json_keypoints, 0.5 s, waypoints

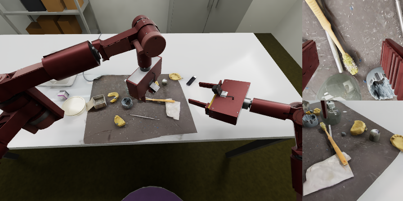R 604 -185 130, 54 76 -38, 82 -57 1, 92. L 628 20 82, -2 -1 -100, -84 54 1, 51. Base. Head 0 58. Camera 296 0 560, 54 0 -84, 0 -100 -1
{"right": {"points": [540.1, -275.3, 175.0, 558.4, -152.5, 129.0, 650.2, -216.6, 130.6]}, "left": {"points": [631.3, 21.4, 201.7, 598.7, 38.9, 82.3, 658.3, 1.1, 81.3]}, "base": [0.0, 0.0, 0.000], "head": [0.001, 1.013]}

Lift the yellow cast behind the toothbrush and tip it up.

{"right": {"points": [540.1, -275.4, 175.0, 558.4, -152.6, 129.0, 650.2, -216.7, 130.6]}, "left": {"points": [673.0, 8.3, 231.1, 642.0, 29.3, 111.7, 693.8, -19.2, 110.8]}, "base": [-0.1, -0.1, -0.001], "head": [0.000, 1.011]}
